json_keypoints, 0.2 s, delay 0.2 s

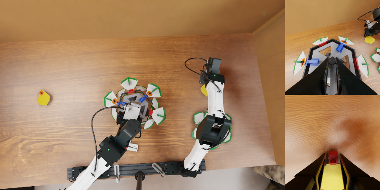R 481 -436 22, 15 -37 -92, -27 -91 32, 33. L 325 -1 245, 73 -25 -64, -33 -95 0, 16. Camera 271 -28 1115, 12 -2 -99, -4 -100 1
{"right": {"points": [462.9, -392.1, 132.2, 488.4, -412.0, 13.6, 474.2, -460.2, 30.5]}, "left": {"points": [238.1, 29.1, 322.2, 319.3, -18.1, 245.4, 331.0, 15.8, 245.2]}}

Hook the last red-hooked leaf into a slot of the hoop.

{"right": {"points": [463.6, -392.6, 133.9, 488.7, -414.4, 16.1, 476.1, -458.4, 31.4]}, "left": {"points": [238.1, 29.4, 322.0, 321.8, -10.7, 245.3, 328.5, 8.5, 245.2]}}
